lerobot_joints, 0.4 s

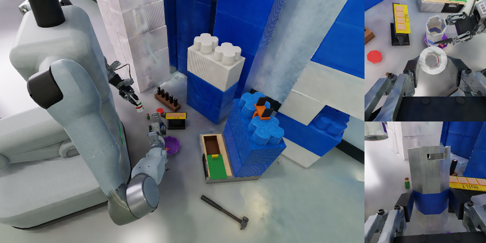R joints -43 42 -56 89 19 26 -5, 252 33 160, 24 91 -33, 97 -22 11, 52. L joints 135 -32 -31 -138 -43 13 -7, 170 135 267, 47 -50 -73, -45 -85 28, 41. Camera 160 -642 1022, 21 58 -79, 94 -35 0
{"right_j1.pos": -43.1, "right_j2.pos": 41.7, "right_j3.pos": -56.2, "right_j4.pos": 89.3, "right_j5.pos": 19.1, "right_j6.pos": 25.9, "right_j7.pos": -5.0, "right_grip.pos": 51, "left_j1.pos": 135.2, "left_j2.pos": -32.5, "left_j3.pos": -31.1, "left_j4.pos": -137.5, "left_j5.pos": -43.0, "left_j6.pos": 12.8, "left_j7.pos": -6.7, "left_grip.pos": 40}

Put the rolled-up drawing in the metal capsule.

{"right_j1.pos": -43.1, "right_j2.pos": 41.7, "right_j3.pos": -56.2, "right_j4.pos": 89.3, "right_j5.pos": 19.1, "right_j6.pos": 25.9, "right_j7.pos": -5.0, "right_grip.pos": 11, "left_j1.pos": 117.6, "left_j2.pos": -32.1, "left_j3.pos": -23.8, "left_j4.pos": -139.0, "left_j5.pos": -51.1, "left_j6.pos": 27.8, "left_j7.pos": -9.9, "left_grip.pos": 29}
